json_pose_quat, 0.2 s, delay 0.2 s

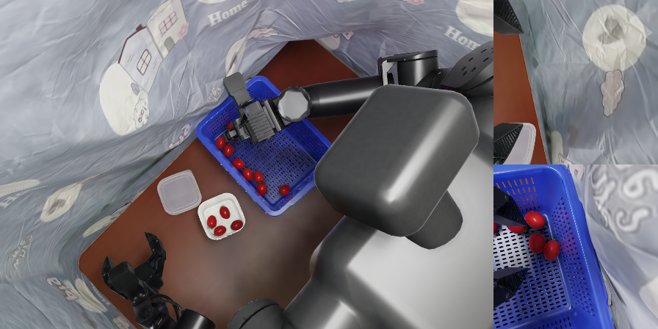R 383 -80 100, 26 0 -97, -32 -94 -9, 53. L 372 342 174, 79 -20 -58, -24 -97 1, 103. Camera 122 172 1273, 15 -16 -98, -73 -68 0
{"right": {"position": [0.383, -0.080, 0.100], "rotation": [0.024, -0.977, 0.169, -0.129], "gripper": 0.053}, "left": {"position": [0.372, 0.342, 0.174], "rotation": [0.059, 0.883, -0.106, 0.454], "gripper": 0.103}}

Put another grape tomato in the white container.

{"right": {"position": [0.386, -0.079, 0.088]}}
